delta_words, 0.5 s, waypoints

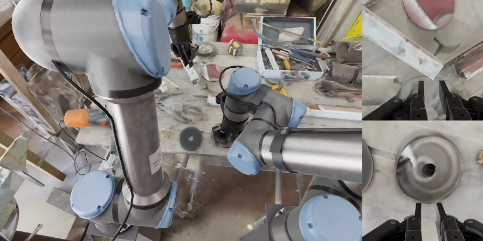R 135 708 377, 0 100 0, 99 0 13, 21. L -6 623 693, 21 97 -15, 79 -26 -56, 21. Camera 764, -5 83 55, 100 6 0

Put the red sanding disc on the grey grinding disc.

R right 0 tipaway 0 open 1 L right 57 down 68 away 127 tipaway 1 cw 2 tipleft 2 open 1
